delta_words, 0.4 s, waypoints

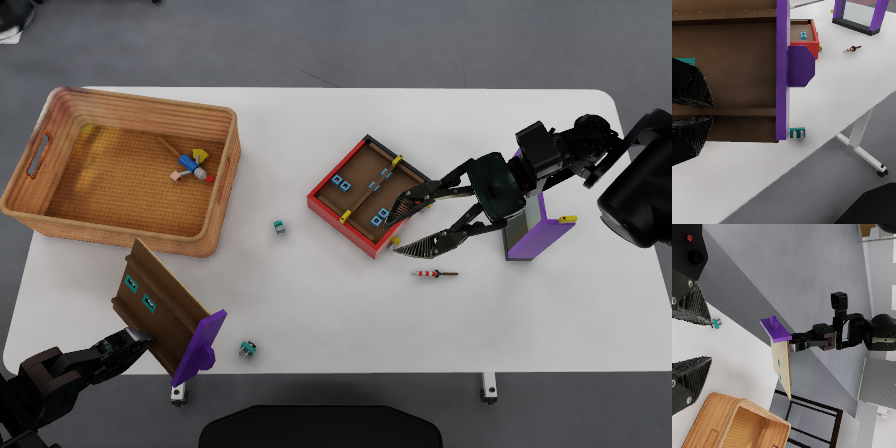R 90 596 232, -86 41 -30, -37 -11 92, 30. L -269 733 118, 54 67 52, -43 74 -51, 7. Camera 872, 2 92 39, 100 -2 0

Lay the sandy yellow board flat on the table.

R left 154 down 5 near 33 ccw 11 tipleft 14 open 1 L right 42 up 29 away 43 tipaway 22 cw 10 tipright 9 close 7
